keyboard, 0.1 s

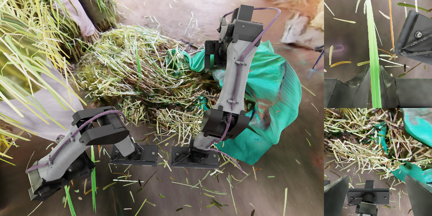R 225 525 463, 2 88 47, 100 0 -4, 87. L -302 754 131, 3 85 53, 93 -22 30, 14. Camera 959, 0 88 48, 100 0 0

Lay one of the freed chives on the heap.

L> d3 r5 w14 e1 x2
